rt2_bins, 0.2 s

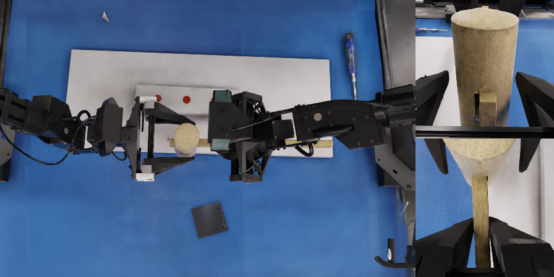R -26 -41 110, 1 56 -83, 100 -2 0, 10. L -22 15 119, -1 -100 -6, -100 1 0, 58. Camera -159 3 794, 21 -3 -98, 1 -100 4

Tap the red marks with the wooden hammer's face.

0 128 127 127 128 128 127 255 128 128 128 128 128 128 32
